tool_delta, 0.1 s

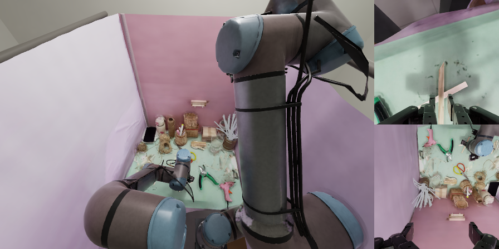R 213 267 493, 3 89 46, -100 1 5, 88. L -8 953 415, 0 100 0, -92 0 39, 22. Camera 987, 1 71 70, 100 -1 0

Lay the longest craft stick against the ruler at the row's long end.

R500500500500500500501 L501500506500500500499
